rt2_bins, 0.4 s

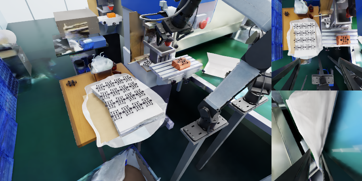R 290 -448 21, 67 -52 -53, -29 47 -83, 28. L 274 204 454, 45 -1 -89, 0 -100 1, 98. Camera -176 594 690, 66 -34 -67, -46 -89 0

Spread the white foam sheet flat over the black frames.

0 129 126 127 128 127 127 218 128 128 128 128 128 128 0
